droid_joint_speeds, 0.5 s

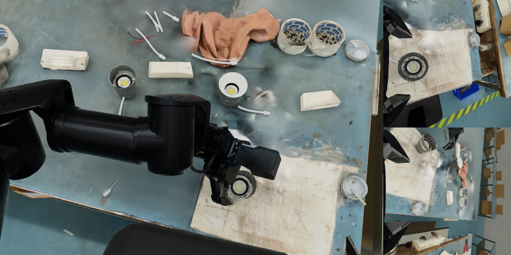R joints 53 -8 -42 -161 -21 52 34, 257 -328 189, 79 23 -57, 28 -96 0, 107. L joints -58 26 -80 -117 28 63 -39, 323 -73 103, -10 -49 -87, -98 21 -1, 107. Camera 129 14 847, 37 6 -93, 22 -98 2

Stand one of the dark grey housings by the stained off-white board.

[0.00, 0.00, 0.00, 0.00, 0.00, 0.00, 0.00, 0.00, 0.06, -0.05, -0.06, 0.11, -0.06, -0.09, 0.04, 0.38]
